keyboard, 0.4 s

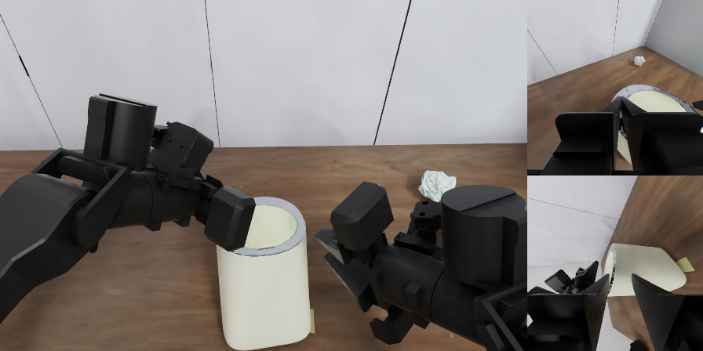R 78 382 274, -61 43 67, 37 90 -24, 32. L -48 381 362, 60 55 58, 75 -15 -64, 0. Camera 599, 0 69 72, 100 0 0

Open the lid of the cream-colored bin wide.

R> a5 f1 w3 i2 q2 j1 L> d2 f3 s2 e2 j2 x1
